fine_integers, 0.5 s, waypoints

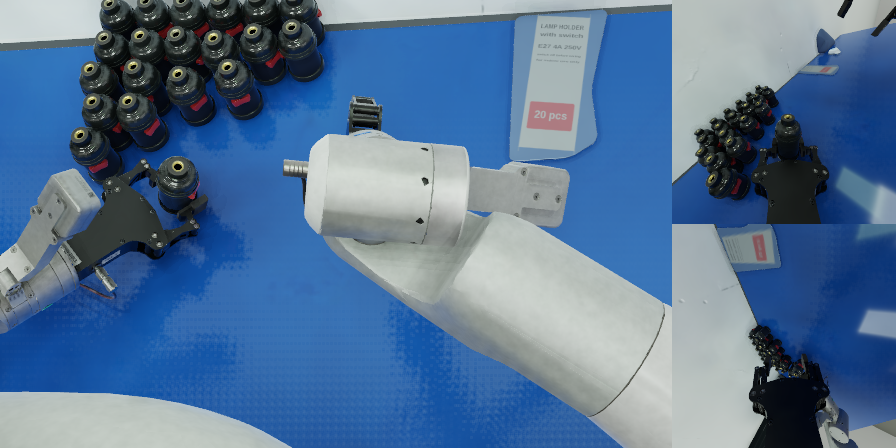R 402 -41 169, 55 26 -80, -84 12 -53, 57. L 435 165 45, 72 -61 -33, -69 -67 -27, 39. Camera 5 -202 861, 42 22 -88, 10 -98 -19
40197,-4055,16885,-17353,18183,-2675,5674,43539,16531,4496,20981,-11361,16583,3897

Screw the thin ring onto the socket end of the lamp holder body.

40222,-4043,16899,-17366,18177,-2686,5844,41860,26692,3702,22536,-7115,16151,0
